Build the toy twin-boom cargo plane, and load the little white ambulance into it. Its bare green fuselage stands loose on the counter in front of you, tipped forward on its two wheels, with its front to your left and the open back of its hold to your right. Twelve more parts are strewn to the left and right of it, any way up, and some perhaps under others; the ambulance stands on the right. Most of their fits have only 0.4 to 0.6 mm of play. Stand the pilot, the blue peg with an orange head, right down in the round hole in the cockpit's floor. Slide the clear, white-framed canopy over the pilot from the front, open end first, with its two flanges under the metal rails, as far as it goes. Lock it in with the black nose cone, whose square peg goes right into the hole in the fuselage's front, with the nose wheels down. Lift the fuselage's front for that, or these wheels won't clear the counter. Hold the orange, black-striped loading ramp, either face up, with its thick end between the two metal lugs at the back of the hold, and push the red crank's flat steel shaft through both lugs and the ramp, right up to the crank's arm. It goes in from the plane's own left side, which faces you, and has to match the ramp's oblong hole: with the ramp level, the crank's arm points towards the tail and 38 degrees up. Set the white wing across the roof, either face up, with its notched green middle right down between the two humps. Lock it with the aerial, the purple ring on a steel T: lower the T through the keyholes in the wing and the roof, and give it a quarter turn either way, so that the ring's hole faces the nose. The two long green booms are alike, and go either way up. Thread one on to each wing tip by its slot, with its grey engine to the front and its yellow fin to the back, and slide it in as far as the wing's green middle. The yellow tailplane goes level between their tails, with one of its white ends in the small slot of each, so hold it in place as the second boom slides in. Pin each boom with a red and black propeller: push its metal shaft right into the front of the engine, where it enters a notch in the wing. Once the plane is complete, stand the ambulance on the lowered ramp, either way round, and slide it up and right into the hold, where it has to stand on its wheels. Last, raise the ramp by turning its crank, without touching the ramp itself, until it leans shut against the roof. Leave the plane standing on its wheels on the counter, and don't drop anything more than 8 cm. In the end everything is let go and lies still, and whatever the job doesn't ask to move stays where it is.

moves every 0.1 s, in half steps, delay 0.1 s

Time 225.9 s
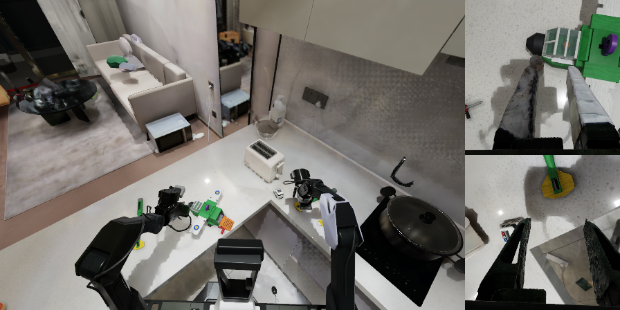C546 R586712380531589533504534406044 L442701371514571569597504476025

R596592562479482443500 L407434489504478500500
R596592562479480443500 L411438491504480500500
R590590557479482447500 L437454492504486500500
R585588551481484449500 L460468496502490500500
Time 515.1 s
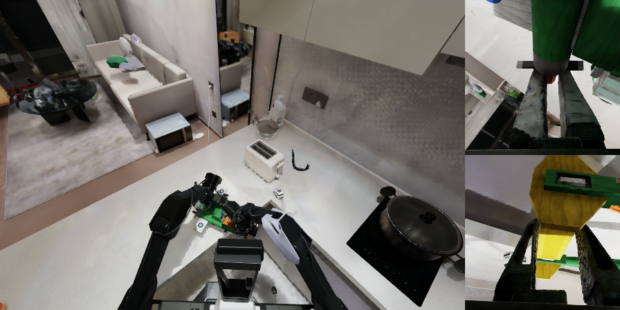C546 R517726353516594531409502541029 L466724400490581557461550423011

L508500500
L508500500
L508500498
L508498498
L508500498
L508500500
L508500500
L508500498
L508498498
L508498500
L508500500
L512500497
L514498495
L514498495
L514500495
L514500495
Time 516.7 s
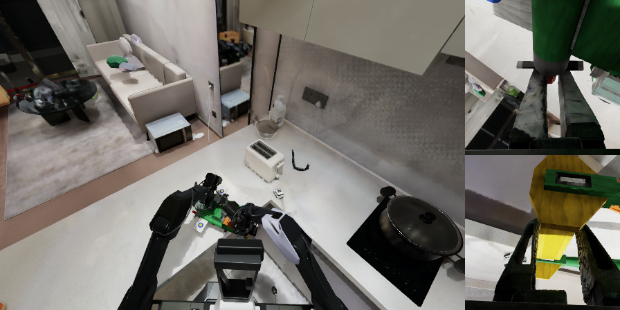C546 R517726353516594531409502541029 L466724400489581558461550422011

L514500497
L514500497
L514500495
L514500495
L514500497
L514498497
L514500497
L514500495
L514500497
L514500497
L508500500
L502500502
hold
L504498502
L504500502
L504500502
hold
hold
L504500502
L504500502
hold
L504500502
L504500502
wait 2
R500500500500500500533 L504500502502502498514
R500500500500500500533 L504498502502502498513
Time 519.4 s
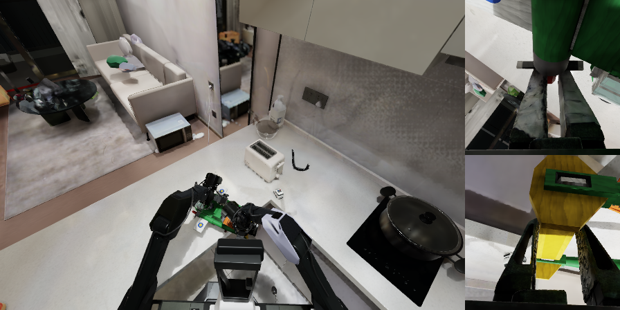C546 R516726353515594531409502541034 L466724400490581558461550423012

R508500500500502498524 L500496502502500502510
R524504497496504492506 L490504499
R524506495496504492500 L488506501
R518506497498502494500 L488504503
